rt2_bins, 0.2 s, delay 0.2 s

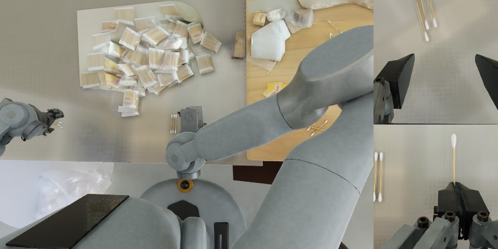R 349 -97 31, 44 1 -90, 1 -100 0, 4. L 353 461 30, 20 31 -93, 84 -55 0, 61. Camera 156 -196 850, 22 17 -96, 4 -99 -17

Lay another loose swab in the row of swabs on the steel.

0 126 135 124 128 129 128 251 129 137 126 128 128 136 94
